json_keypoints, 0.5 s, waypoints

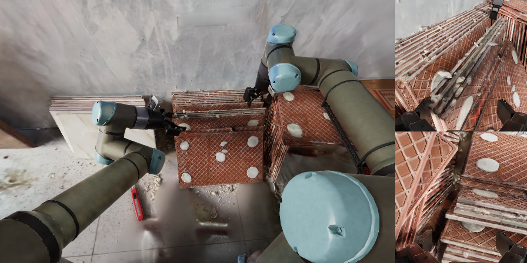R 627 -288 253, 0 -8 -100, -20 98 -8, 88. L 555 56 231, 30 -72 -63, -86 -49 15, 88. Camera 126 26 858, 52 -6 -85, -6 -100 3
{"right": {"points": [626.9, -277.9, 372.9, 638.3, -340.3, 257.7, 616.7, -235.3, 248.9]}, "left": {"points": [519.7, 141.6, 306.4, 509.1, 29.3, 238.7, 601.7, 81.7, 222.8]}}

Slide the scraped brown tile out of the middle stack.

{"right": {"points": [627.0, -277.5, 371.9, 638.3, -340.3, 256.8, 616.7, -235.2, 247.8]}, "left": {"points": [511.8, 140.3, 307.6, 501.6, 28.1, 239.9, 595.0, 79.7, 225.9]}}
